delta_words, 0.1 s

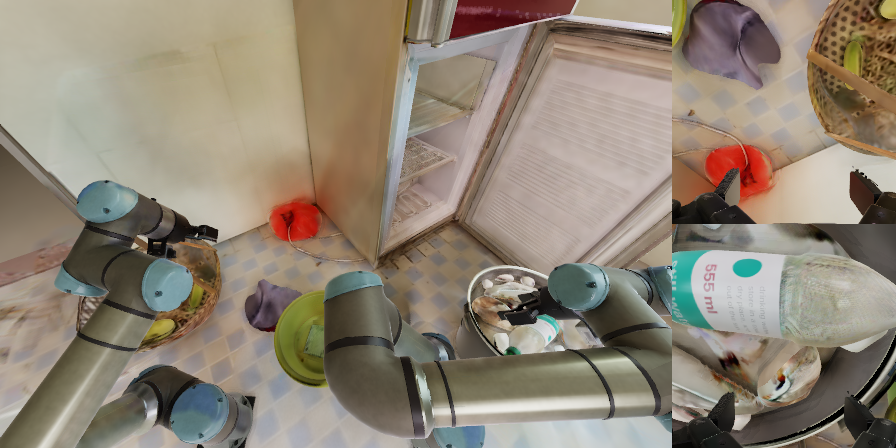R 445 645 307, -24 91 34, -86 -3 -51, 87. L -407 546 479, -1 88 48, -100 -1 0, 88. Camera 967, -2 72 70, 100 2 0

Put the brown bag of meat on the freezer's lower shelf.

R left 5 down 38 away 5 tipaway 4 cw 1 close 1
